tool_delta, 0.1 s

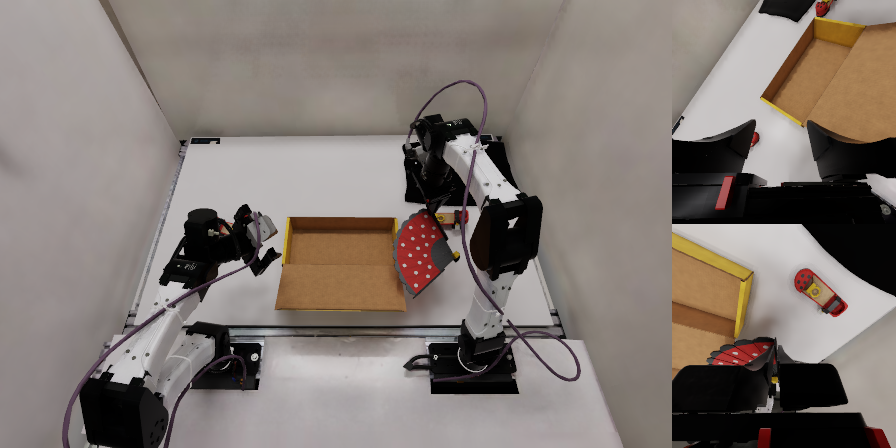R 231 779 551, -3 99 11, 93 -2 37, 3. L -180 764 460, 68 41 61, 53 30 -79, 86. Camera 946, -2 84 54, 100 2 0

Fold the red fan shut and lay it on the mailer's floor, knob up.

R519470501502507529497 L484513499499496493501
